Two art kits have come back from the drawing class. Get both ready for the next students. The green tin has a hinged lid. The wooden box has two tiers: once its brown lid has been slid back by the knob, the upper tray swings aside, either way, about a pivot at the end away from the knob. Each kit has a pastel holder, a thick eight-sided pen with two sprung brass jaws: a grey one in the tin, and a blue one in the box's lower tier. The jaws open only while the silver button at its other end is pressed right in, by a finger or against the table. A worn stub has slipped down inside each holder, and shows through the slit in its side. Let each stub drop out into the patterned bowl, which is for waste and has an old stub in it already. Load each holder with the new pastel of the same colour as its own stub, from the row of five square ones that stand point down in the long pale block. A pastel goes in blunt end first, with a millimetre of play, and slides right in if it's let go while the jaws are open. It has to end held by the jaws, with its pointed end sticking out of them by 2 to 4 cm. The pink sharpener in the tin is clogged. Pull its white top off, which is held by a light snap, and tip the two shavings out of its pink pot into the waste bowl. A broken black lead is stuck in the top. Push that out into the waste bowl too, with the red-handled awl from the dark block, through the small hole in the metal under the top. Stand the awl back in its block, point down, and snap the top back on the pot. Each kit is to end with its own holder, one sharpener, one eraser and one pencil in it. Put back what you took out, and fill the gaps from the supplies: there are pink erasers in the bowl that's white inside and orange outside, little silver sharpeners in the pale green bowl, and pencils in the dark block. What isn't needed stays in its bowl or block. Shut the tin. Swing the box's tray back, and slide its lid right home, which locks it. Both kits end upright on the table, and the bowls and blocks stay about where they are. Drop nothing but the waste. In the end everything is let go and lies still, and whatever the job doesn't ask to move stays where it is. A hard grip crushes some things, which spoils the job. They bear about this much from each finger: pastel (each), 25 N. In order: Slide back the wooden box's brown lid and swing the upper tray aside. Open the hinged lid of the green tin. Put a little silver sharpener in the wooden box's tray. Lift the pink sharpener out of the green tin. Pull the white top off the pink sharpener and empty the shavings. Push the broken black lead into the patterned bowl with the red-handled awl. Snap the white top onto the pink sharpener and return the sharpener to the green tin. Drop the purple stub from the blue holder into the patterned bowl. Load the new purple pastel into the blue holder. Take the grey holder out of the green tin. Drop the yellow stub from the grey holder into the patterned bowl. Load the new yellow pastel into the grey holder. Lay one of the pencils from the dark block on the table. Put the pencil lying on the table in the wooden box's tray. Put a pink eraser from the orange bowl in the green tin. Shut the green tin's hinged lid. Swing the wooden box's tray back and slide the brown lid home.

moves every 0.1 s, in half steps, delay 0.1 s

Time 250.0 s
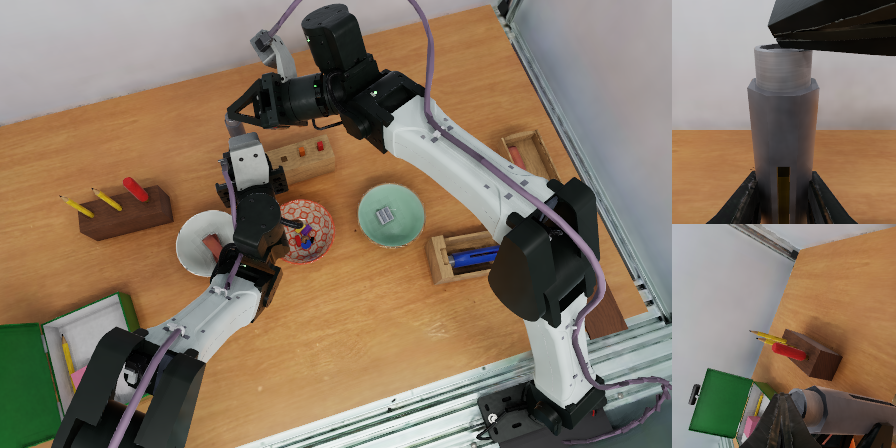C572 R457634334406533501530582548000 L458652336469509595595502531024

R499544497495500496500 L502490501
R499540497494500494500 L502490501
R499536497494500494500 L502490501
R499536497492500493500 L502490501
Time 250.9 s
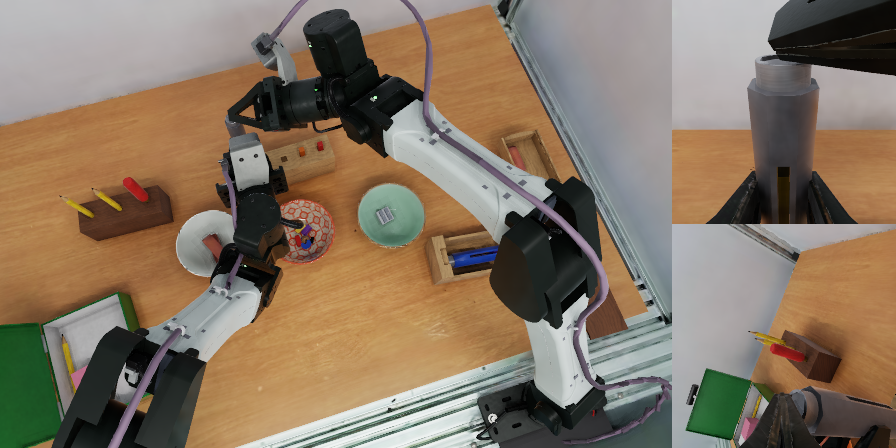C572 R457635334405532501529582549000 L458653336469509595595502531024

R499532497494500494500 L502490501
R499532497494500494500 L500490500
R499530497494500494500 L500490500
R499528496494500494500 L500490500
R499528496494500494500 L500490500
R499526496494500494500 L500490500
R499526496493500496500 L500490500
R499524496493500496500 L500488500
R499524496493500496500 L500490500
R499522496495500496500 L500488500
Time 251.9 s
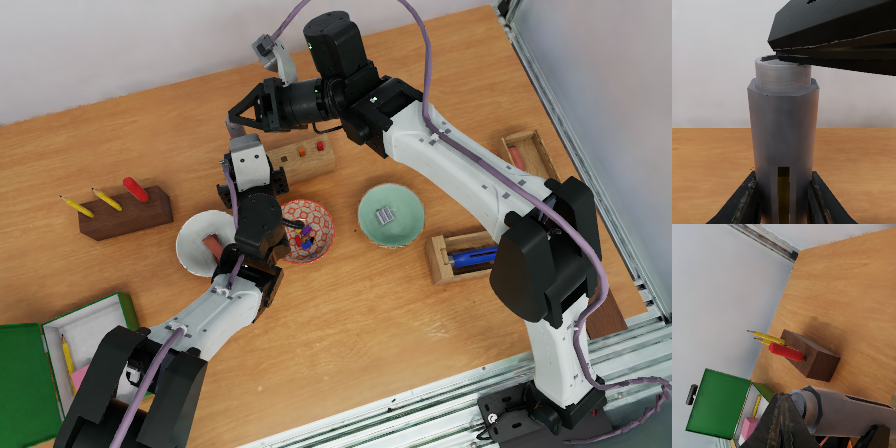C572 R457636334405532501529583549000 L458653336469509595595502531024

R499522496496498494500 L500488500
R499520496496498494500 L500488500
R499518496495498496500 L500488500
R499518497 L500488500
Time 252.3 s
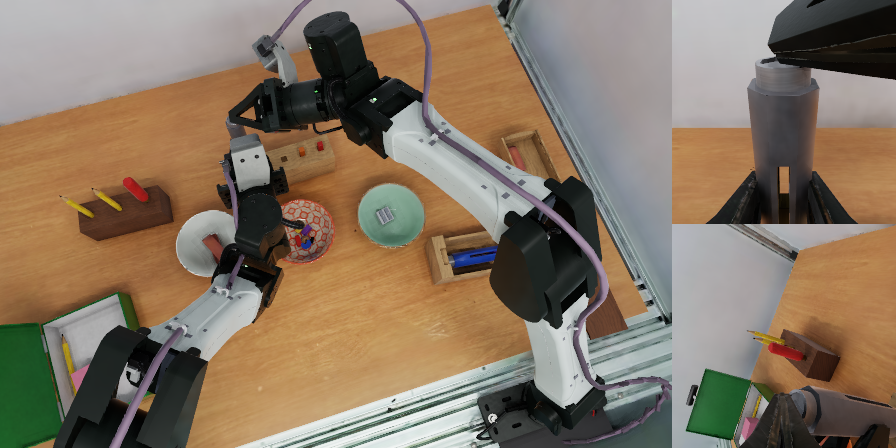C572 R457636334405532501529583548000 L458653336469509595595502531024

R499518497 L500488500
R499518497 L500488500
R499518497 L500488500
R499518497 L500488500
R499518497 L500490500
R499518497 L500490500
R499518497 L500490500
R499518497 L500492500
R499518497 L500492500
R499518497 L500492500
R499518497 L500492500
R499518497 L500492500
R499518497 L500492500
R499518497 L500492500
R499518497 L500492500
R499518497 L500492500
R499518497 L500492500
R501514498 L500492500
R501512498 L500494500
R500508500 L500494500
R500506500 L500494500
R500502500 L500494500
R502502501 L500496500
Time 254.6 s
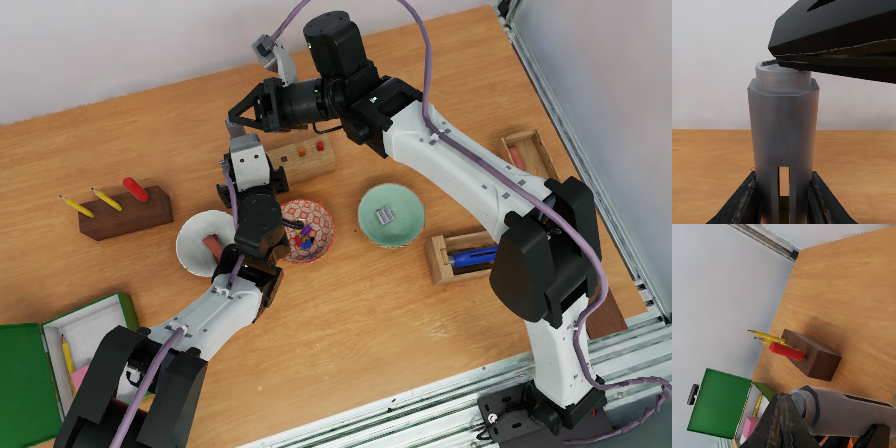C572 R457636333405532501529583548000 L458653336469508595595501531024

R502502501
hold
R500504500
R500504500
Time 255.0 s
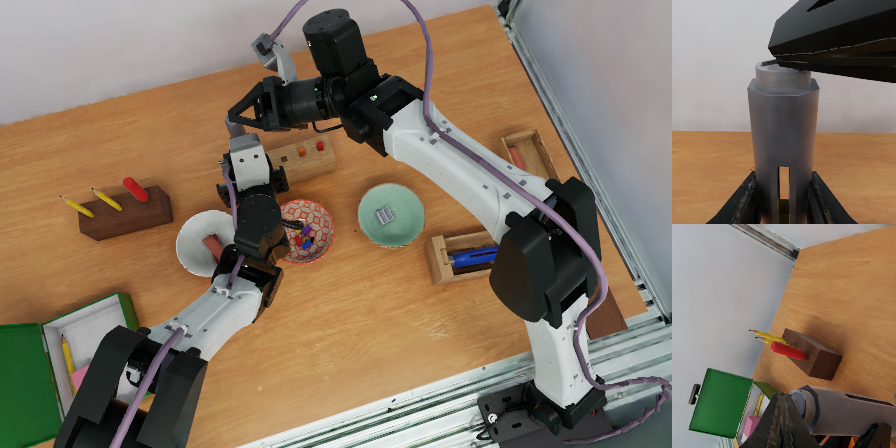C572 R457635333405533501529583548000 L458652336469507595595501531024

R502502501
hold
R500500500
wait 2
R500498500
hold
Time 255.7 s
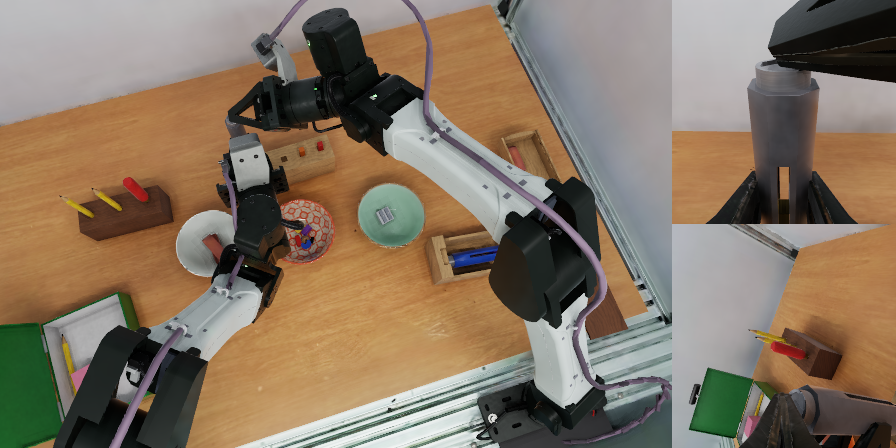C572 R457635333406533500529583547000 L458652336469507595595501531024

hold
R500498500
R501498503
R501498503
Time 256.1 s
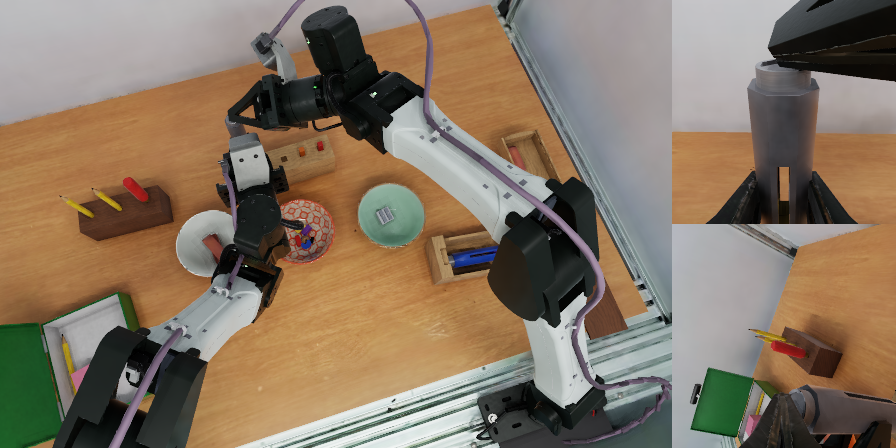C572 R457635333406534500530583546000 L458652336469507595595501531024

R501496503
R501496503
R501494503
R501494503
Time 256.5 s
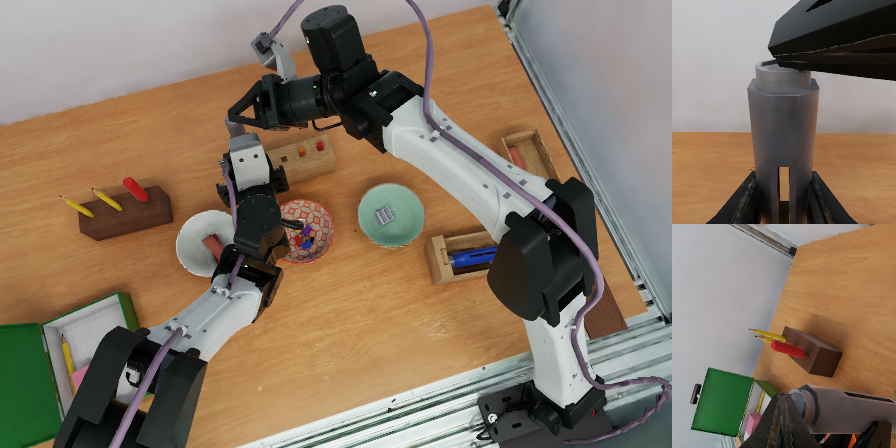C572 R457635333406534500530583546000 L458652336469507595595501531024

R499494502
R499494502 L500504500
R501492503 L500504500
R501492503
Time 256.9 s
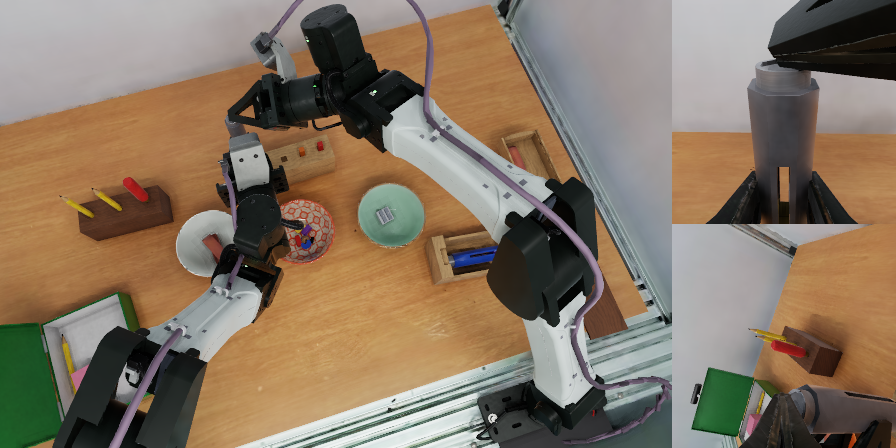C572 R457635333406535500531584546000 L458652336469507595595501531024

R499490502
R499488502
R501488503
R502486501 L500504500
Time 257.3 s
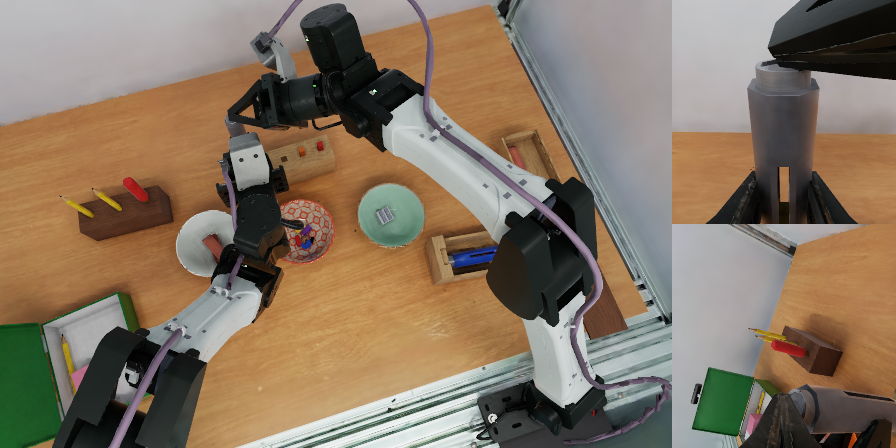C572 R457635333406535500531584545000 L458652336469507595595501531024

R500484500
R502478501 L498504499
R499470502 L498504499
R501464503 L498506499
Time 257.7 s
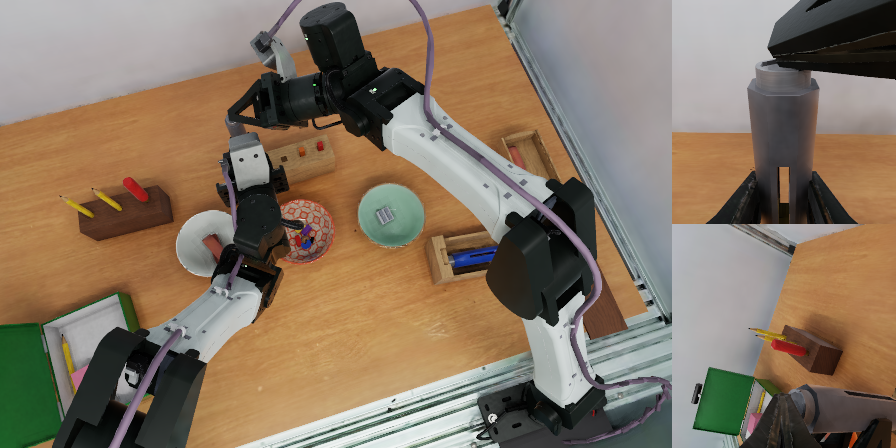C572 R458635333407535499532584545000 L458651336469507595595500531024

R499458502506500502500 L498506499
R508456502507500504500 L498508499
R516454503509500505500 L497510501
R520454502510500507500 L497512501
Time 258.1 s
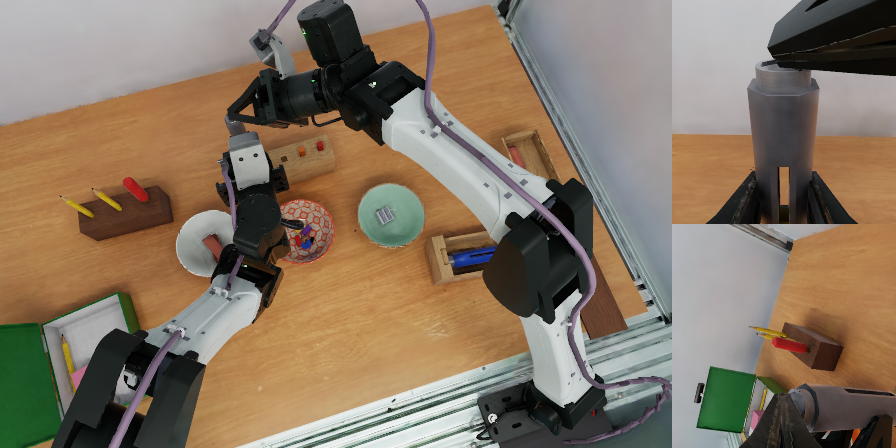C572 R458634333407537499533584543000 L458650336470507595595500530024

R527454502510500507500 L497512501
R531452502510500507500 L500510500
R534450500510500507500 L500510500
R532446500512500508500 L496506501
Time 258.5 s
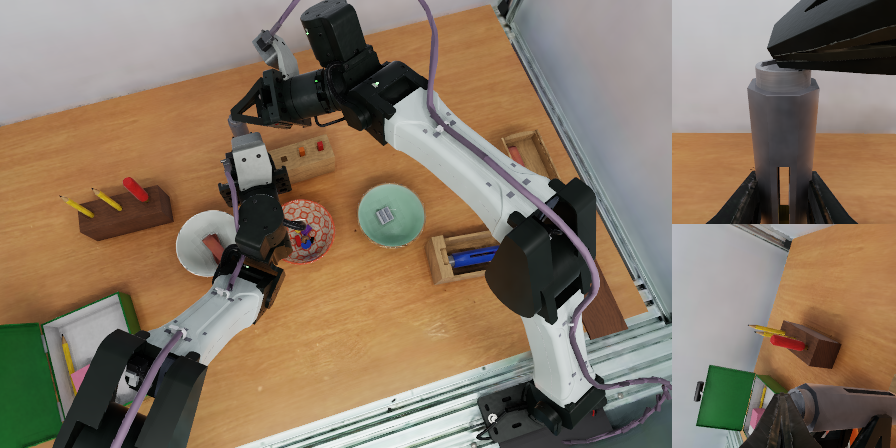C572 R459634333407538498534584542000 L459651336471507595596501529024

R525446500512500508500 L493506502
R521446498512500508500 L489506501
R518446497512500508500 L489506501
R518448497512500508500 L489506501
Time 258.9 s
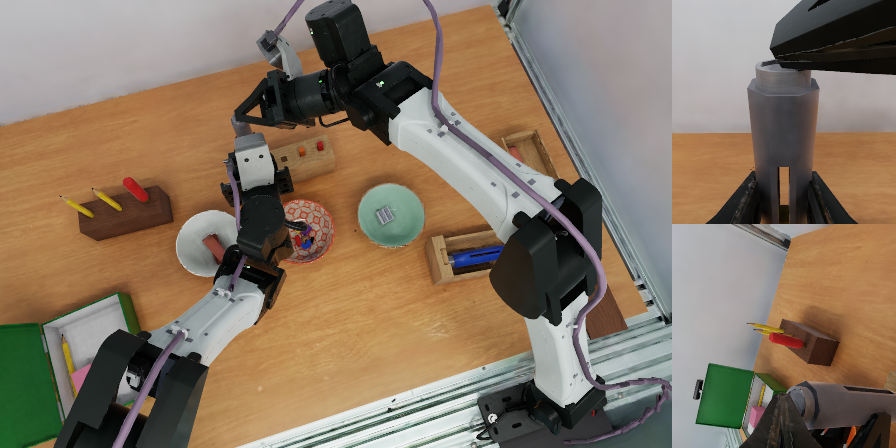C572 R460634333408538498534584543000 L460651336472507596596501528024

R518446497510500507500 L489506501
R517448499510500507500 L491506501
R515448500510500507500 L491506501
R509452505512500508500 L494508500
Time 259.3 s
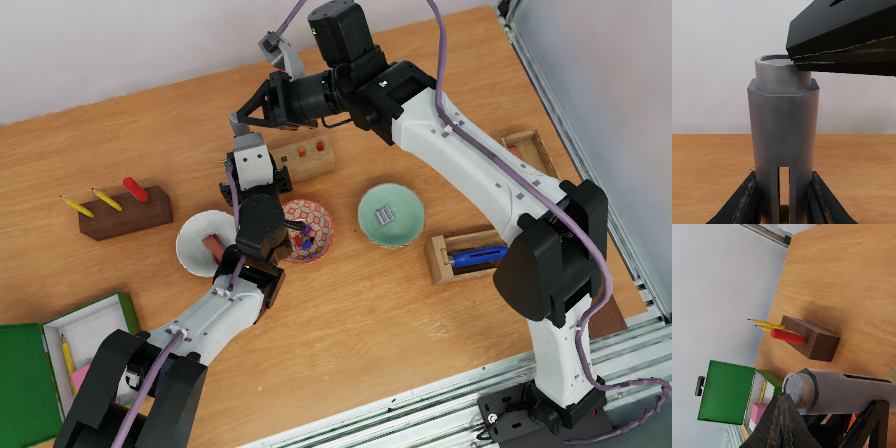C572 R461634332408539497534584542000 L459650336471506595596500529024

R505452510513502511500 L506514500
R497442510517500514500 L517532499488504505490
R492444506517500514500 L517538499486506506490
R490448505517500514500 L515538499486504506490
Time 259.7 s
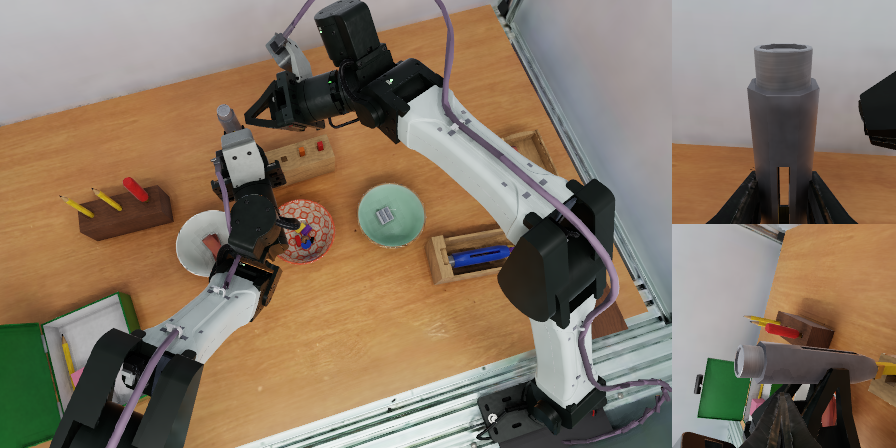C572 R464634332408540497536584541000 L457647336468501595595496532024

R492460506513500511500 L511536499486504506490
R494476506508500507500 L509534499486502504490
R496492505 L507530498488502505490
R497500503 L505522497493502502490
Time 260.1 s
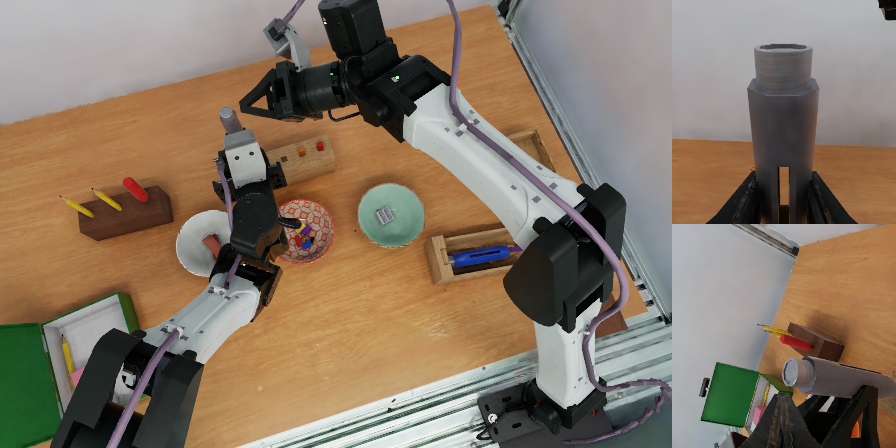C572 R463628333406535500531583546000 L457649336468505595595499532024

L503514499
L500510500
R497502501 L500510500
R497506501 L500508500
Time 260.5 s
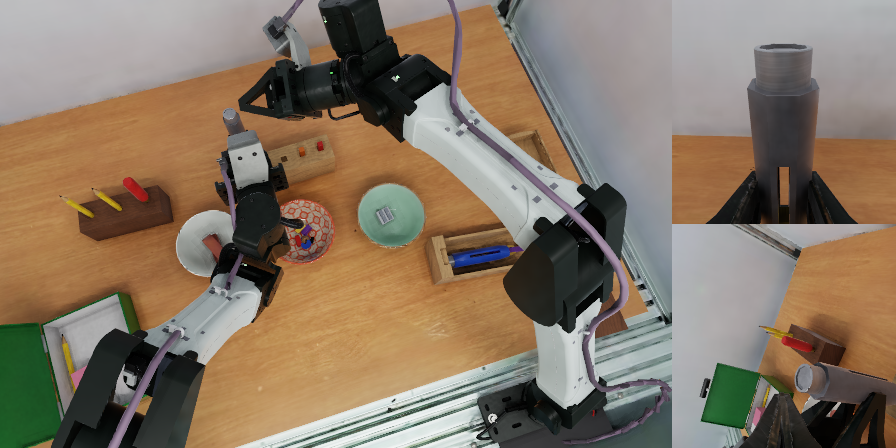C572 R463627333406535500531583547000 L458650336469506595595500531024

R499510502 L500510500
R499512502 L500508500
R499512502 L500508500
R498512499 L500508500
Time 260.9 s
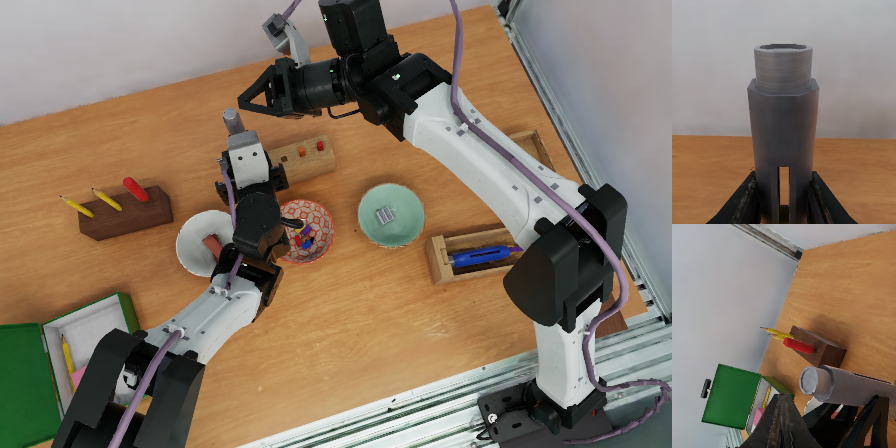C572 R463627333406534500530583547000 L458650336469506595595500531024

R500512500 L498506499
R500512500
R500512500
R500512500
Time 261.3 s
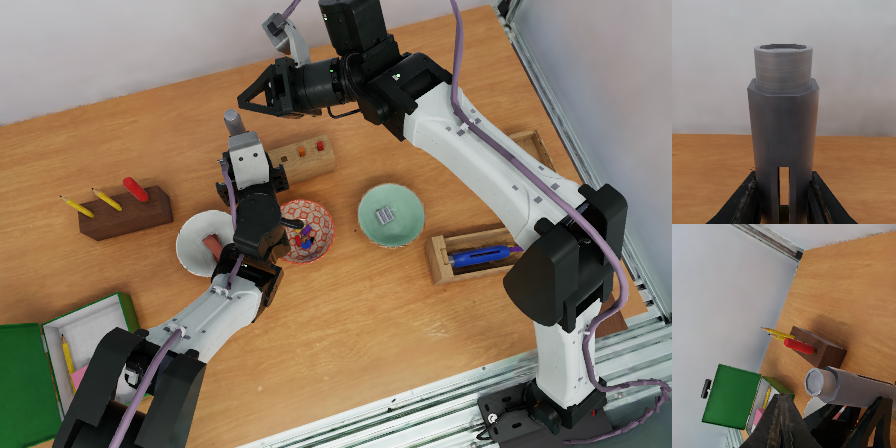C572 R463627333406534500530583547000 L458651336469507595595500531024

R529496501 L500494500
R561480501 L500488500
R595482486499504489500 L500482500
R620482471504508480500 L498476499
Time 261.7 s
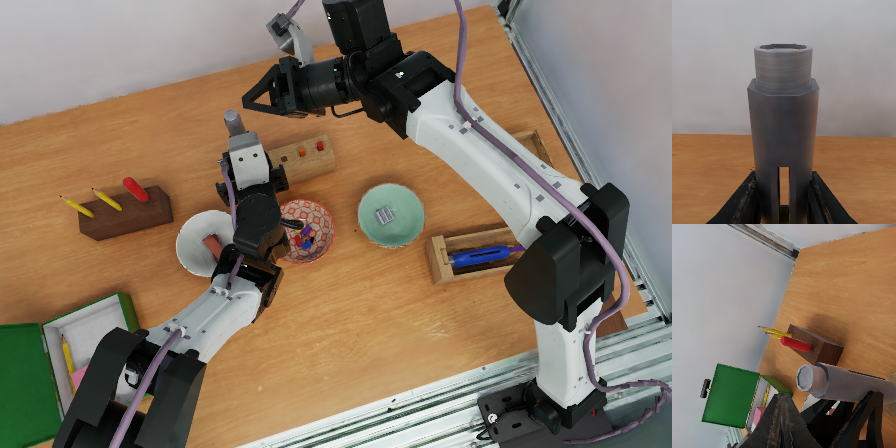C572 R466628334407536501533583545000 L458651336469507595595500531024

R637492441509510465500 L499454497
R641504426517510453500 L499432497
R645532416517510440500 L468432454475498507490
R652562419514510431500 L436430412453496510490
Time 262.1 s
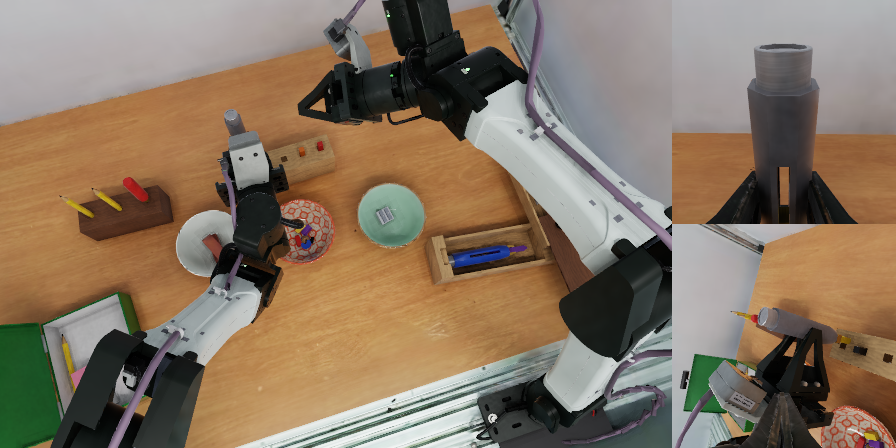C572 R485627330414550508548576544000 L458651336469509595595502531024

R657580424509504421500 L414440376434496508490
R662586426506498416500 L399458365425492503490
R667586423503492413500 L392506358415490498490
R670586414497486411500 L393558348401490495490
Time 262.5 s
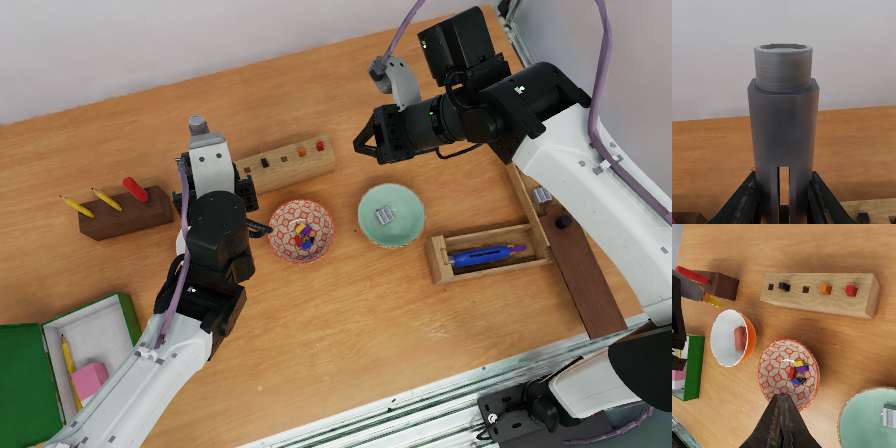C572 R505636320435575514571553546000 L448638320468530590595511529024

R672580410493480412534 L396584339393490487490
R671572412491474411534 L400572334395488479490
R662566415486470418526 L405552331405486468490
R654560419485468424500 L410540328412482461490
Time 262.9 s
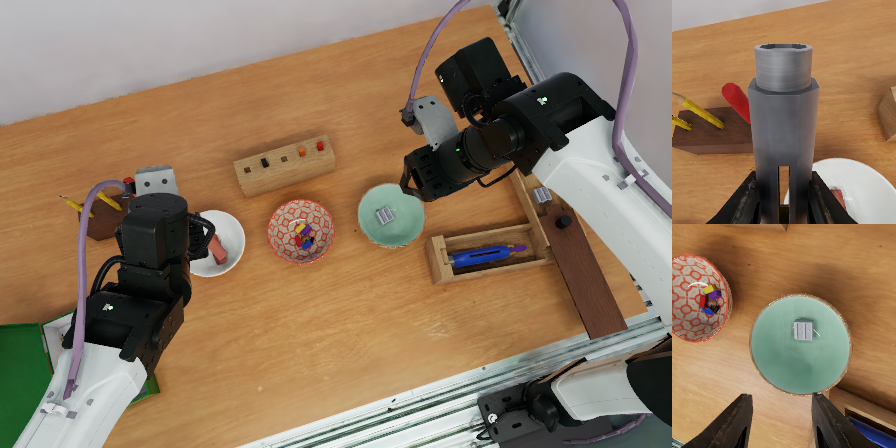C572 R526647310467594508583524551033 L431649300467570564594519527024

R627546432485472441500 L417542326416480454490
R603532441488476452500 L427544329418478448490
R570514457491482468500 L433552329423478444490
R546504467494488479500 L438560333425478438490
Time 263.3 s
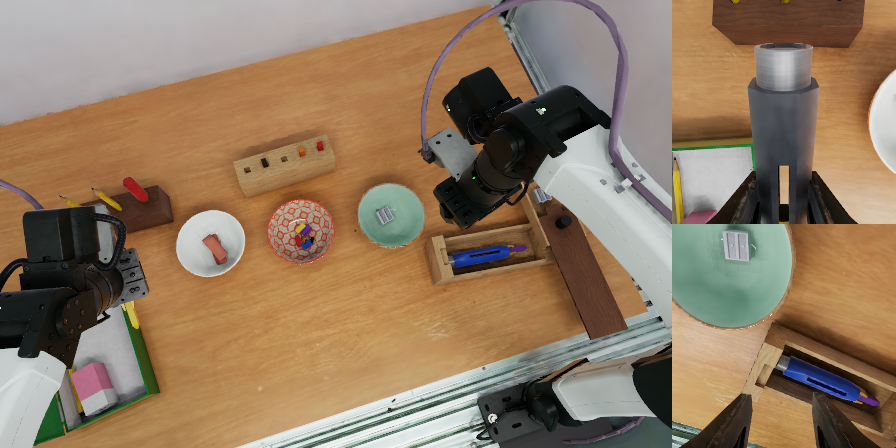C572 R542654303493600500580506559034 L415657278479594529593510535024

R532500472495492488500 L461562366441486449490
R525500474497496491500 L485552403456494461490
R523500474496496492500 L508528442474504475490
R523500474496498492500 L515518459483506482490
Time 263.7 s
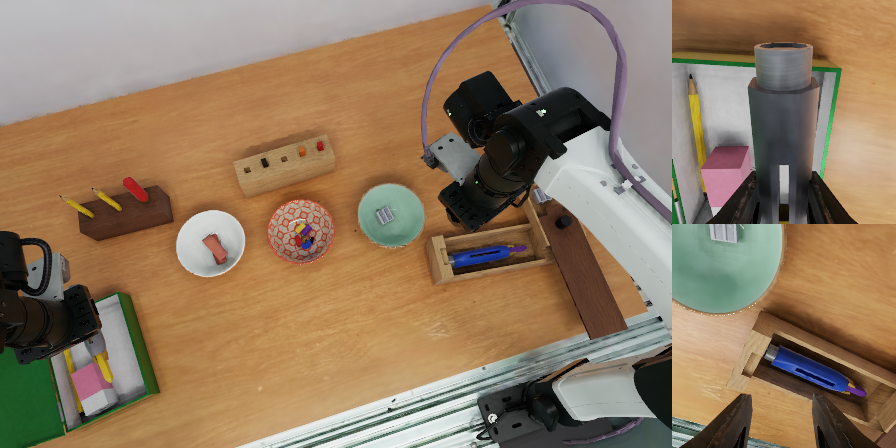C572 R544655303497600500579502562034 L405667262499600503589500547024

R519498479496498494500 L514510463485506487490
R513498487 L509506465487504489490
R506502494 L508500469488504492490
R503504497 L510500470487504494490
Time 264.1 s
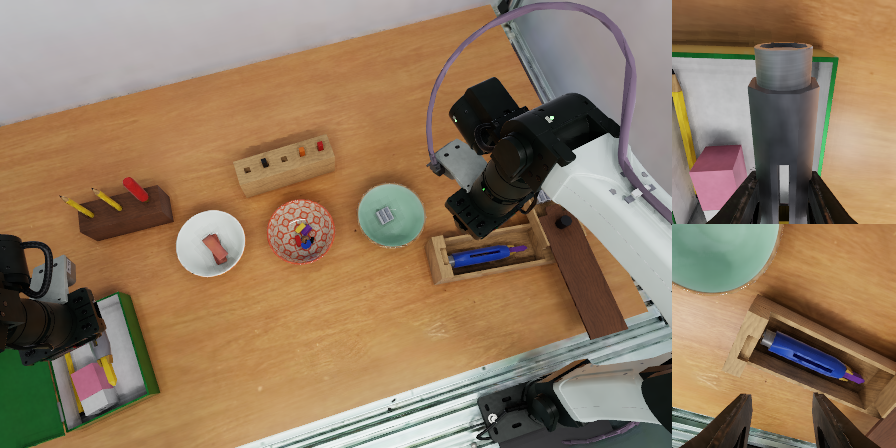C572 R547654300499600499578501563034 L406669261503600501589497545024

L508500469487504494490
L508500469487502494490
L507500471489502494490
L507498477491502495490
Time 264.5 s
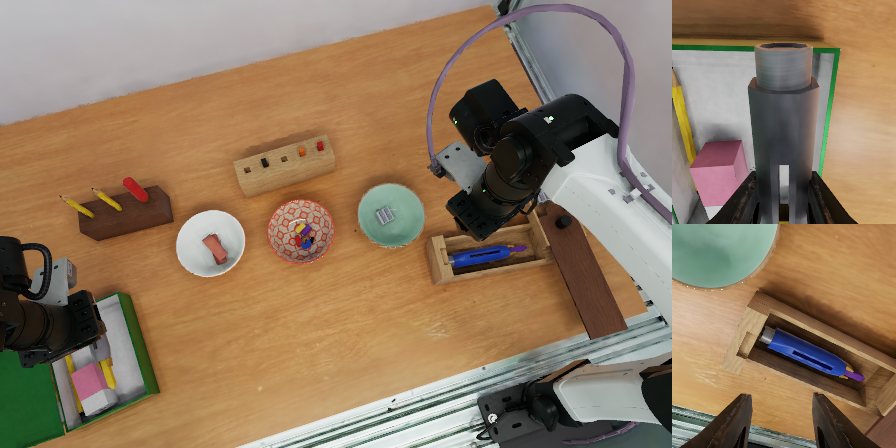C572 R547654299500600498578501563034 L406669259504600499590497544024

L507498485494502498490
L504498493
hold
hold
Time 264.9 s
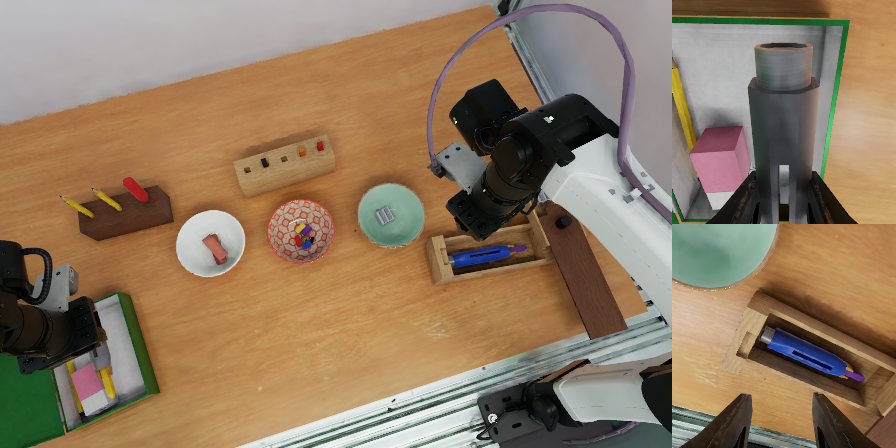C572 R547654300500600498578501563034 L407669257506600495590497544024

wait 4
L499498504
L499498504
L497498503
L497498503
L495510503500502500490
L494522504501504498490
L494534504
L494544506
L493554508
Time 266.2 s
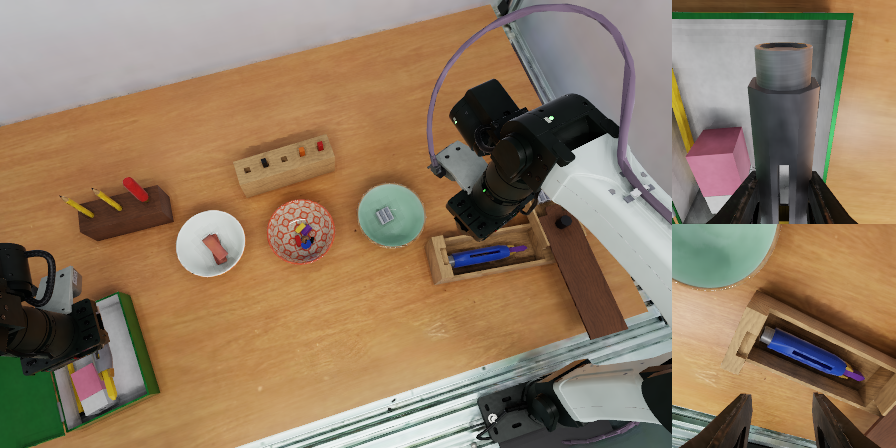C572 R547654300500600498578501563034 L408671256506600495590497543024

L493558508
L493554510
L492546512
L491538514
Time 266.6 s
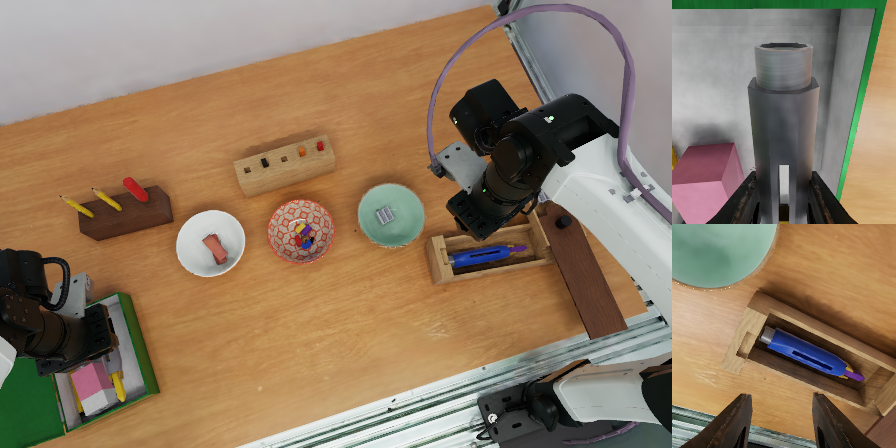C572 R547654300500600498578501563034 L408679255507600494591497542024

L492532512
L495530509
L496528505
L497528503
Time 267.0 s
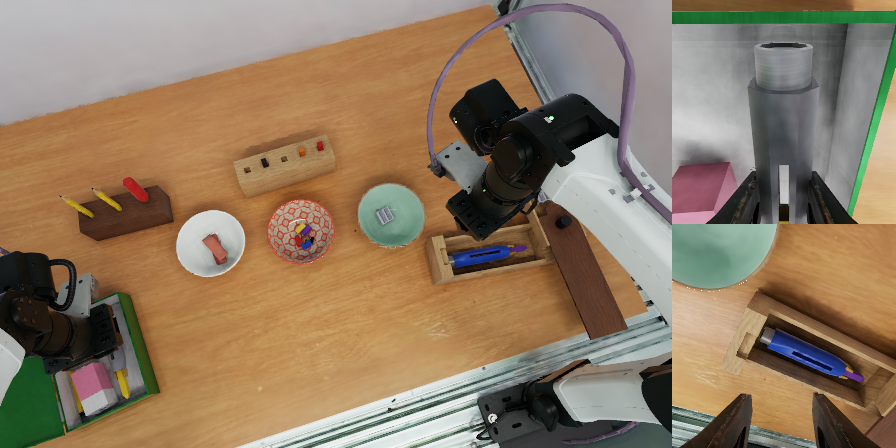C572 R547654300500600498578501563034 L407682256506600495591497542024

L497528501
L497524503
L497518503
L496514505
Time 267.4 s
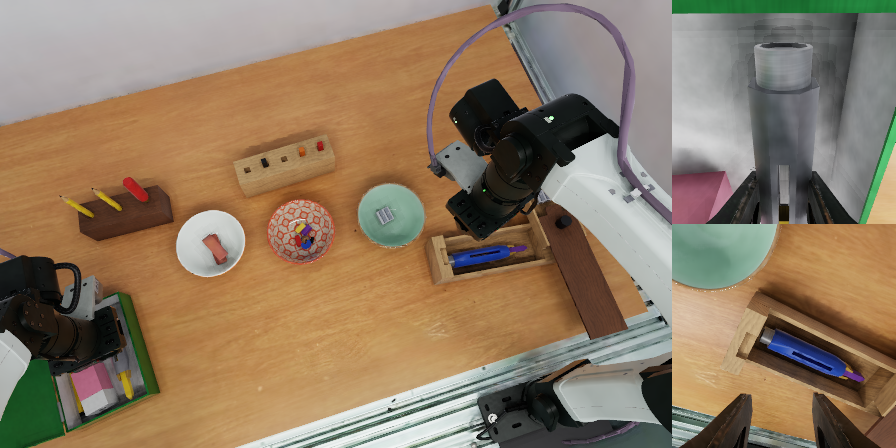C572 R547654300500600498578501563034 L408685255506600495591497542024

L496512505
L497510503
L497510501
L497510501
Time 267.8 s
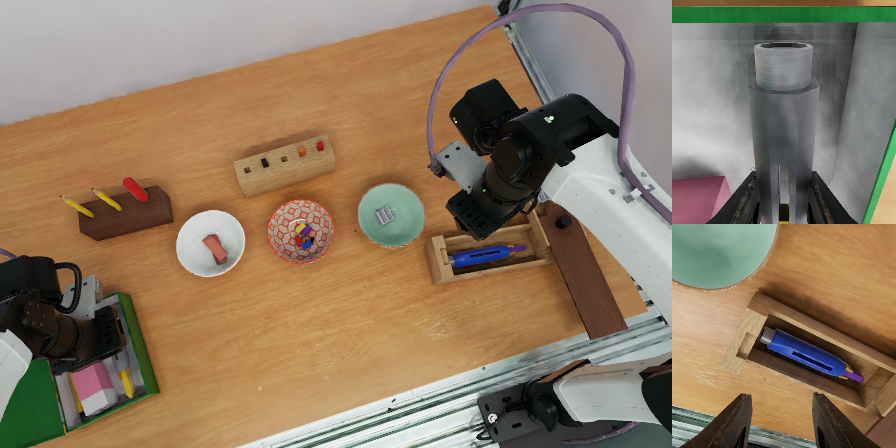C572 R547654300500600498578501563034 L407685256506600495591497542024

L497506501
hold
hold
hold
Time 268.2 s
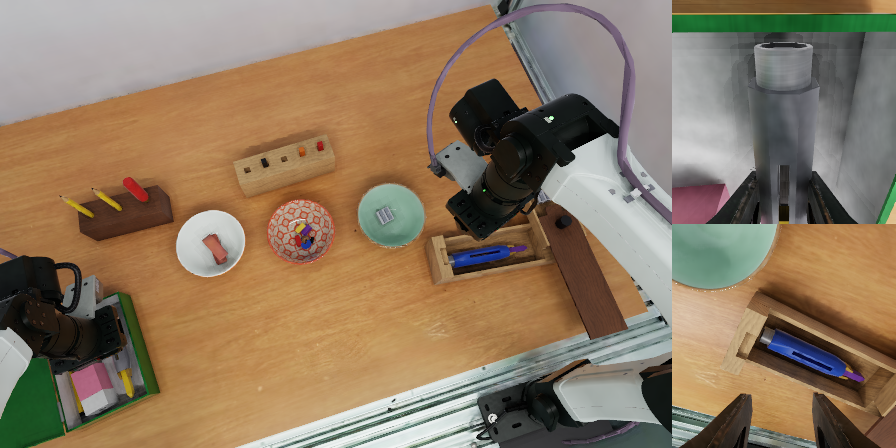C572 R547654300500600498578501563034 L407686256506600495591496542024

hold
L500500500498500499514
L500500500498500499510
L500498500500500500508
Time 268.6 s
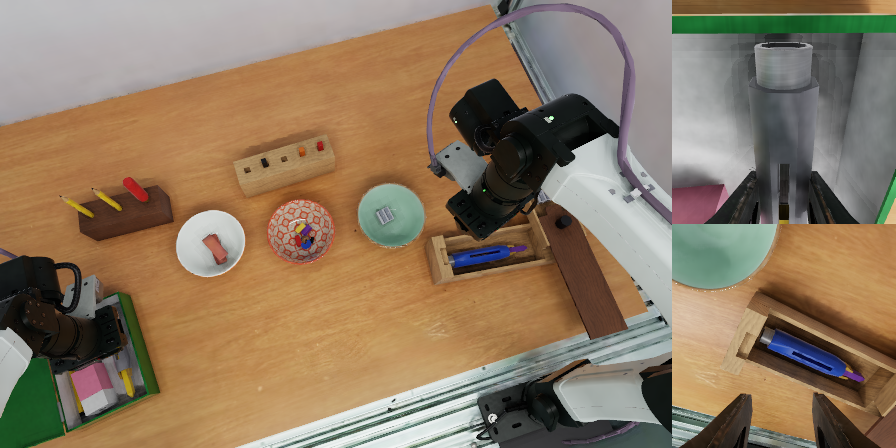C572 R547654300500600498578501563034 L407686256507600495591496542030

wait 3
L500494500
L500492500
L500460500
L500428500
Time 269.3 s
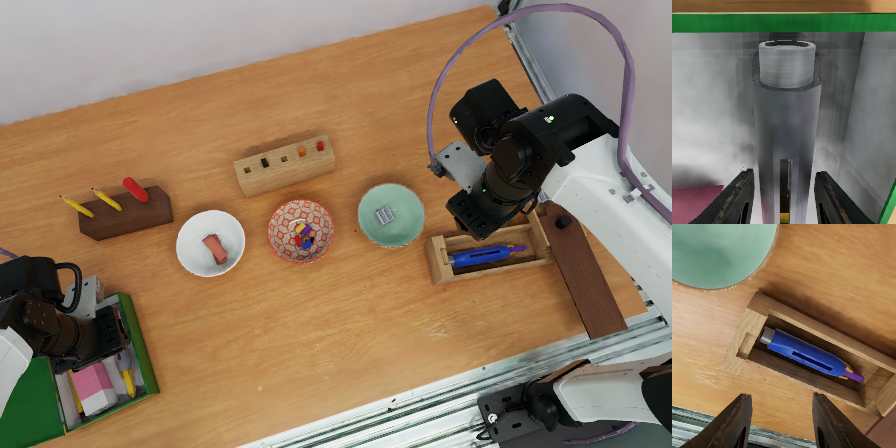C572 R547654300500600498578501563034 L407686256507600495591496542034

L500390506505502504500
L500366513513502506500
L502348520524502510500
L506340527532504512500
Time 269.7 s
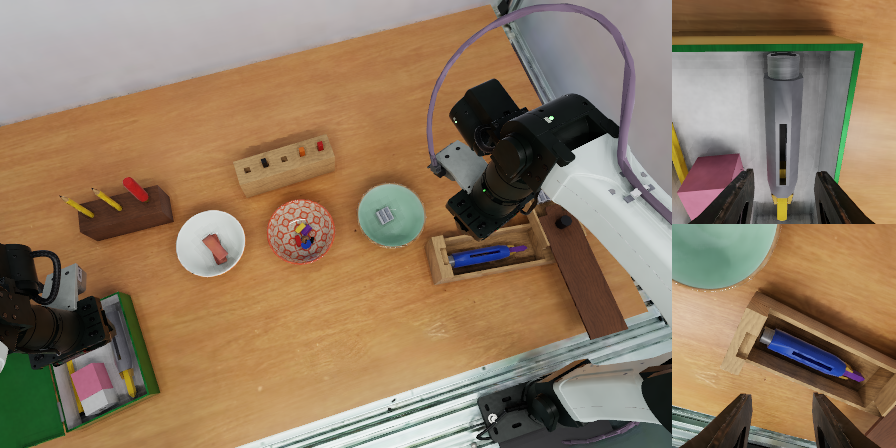C572 R547654300500600498578501563034 L406673259505600500591496542034

L509340543548506520500
L510340560564508525500
L512364575574508530500
L506382592586508532500
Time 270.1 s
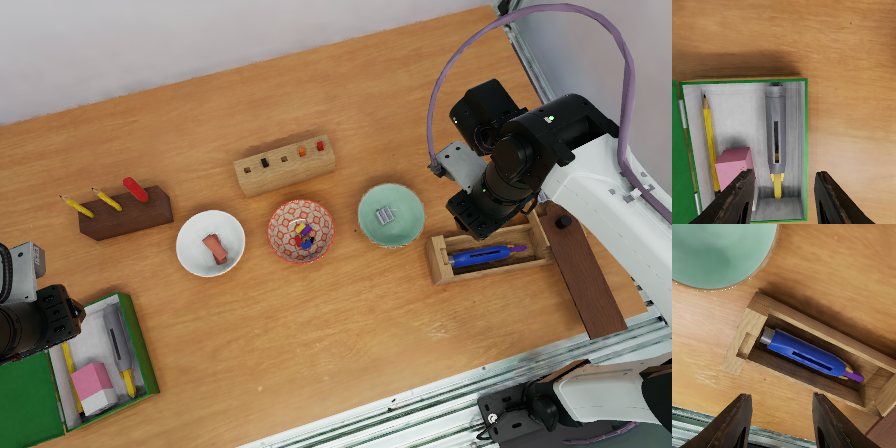C572 R547654300500600498578501563034 L406650265495597522592495538034

L498420611594508534500
L494454616596506535500
L491490625602506537500
L486502634611506540500
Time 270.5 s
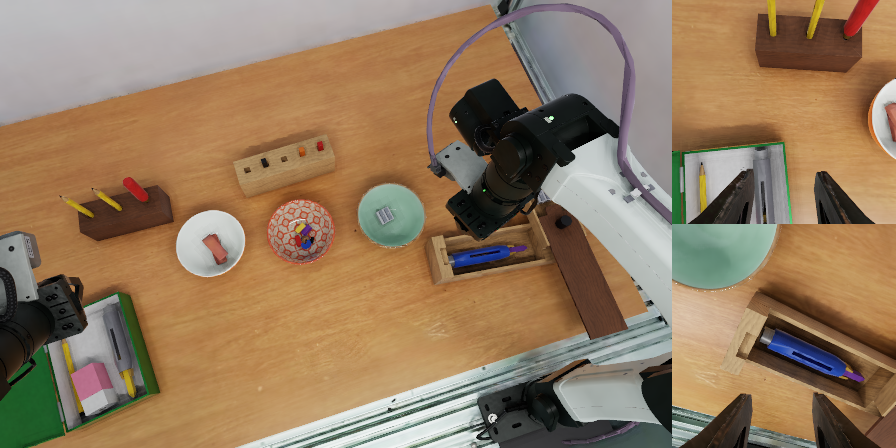C572 R547654300500600498578501563034 L407645275485582555595496531034

L483520633611504540500
L483534633615504541500
L484528623602504535500
L487528611589502531500
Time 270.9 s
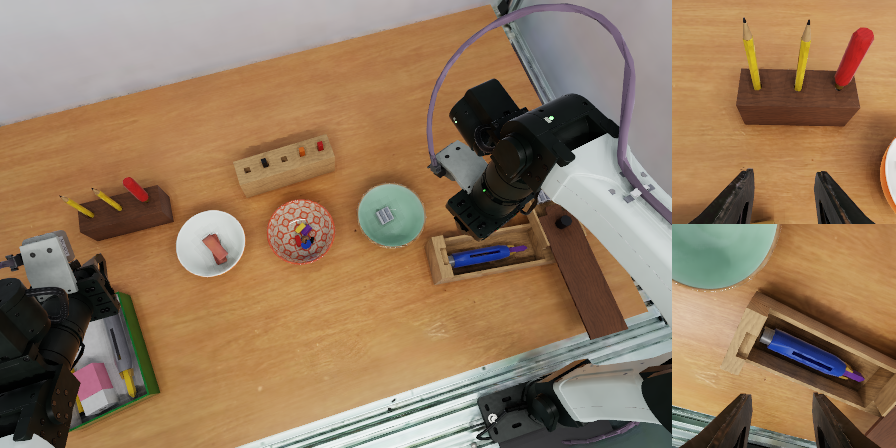C572 R547654300500600498578501563034 L406656287480562576596497527034

L490506591579502528500
L492478577572500525500
L494448557560500521500
L495426541551500518500
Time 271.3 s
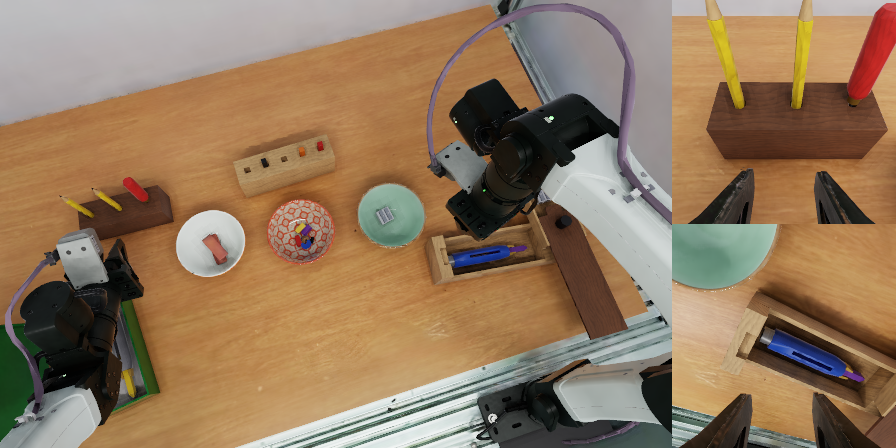C572 R547654300500600498578501563034 L405670296478546586597498525034

L496412526541498515500
L499428516532498510500
L501448511523498507500
L502458507517498505500
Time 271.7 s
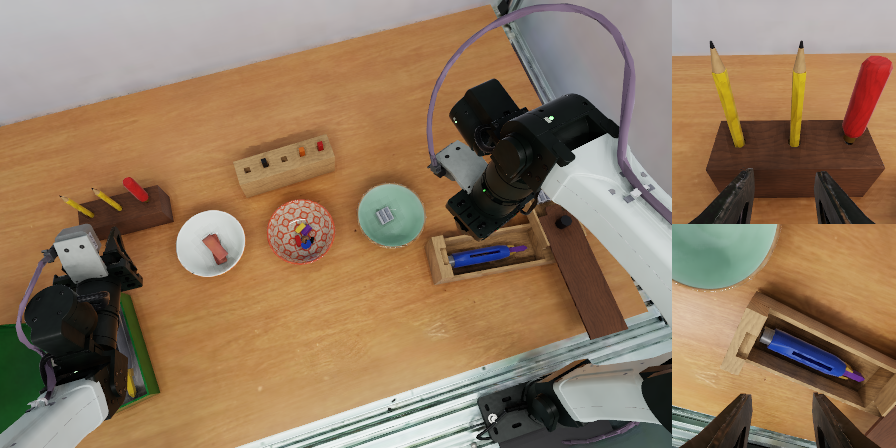C572 R547654300500600498578501563034 L404664300476534591597500525034

L503466505515498505500
L503474503511498504500
L499480502508500502500
L499486502
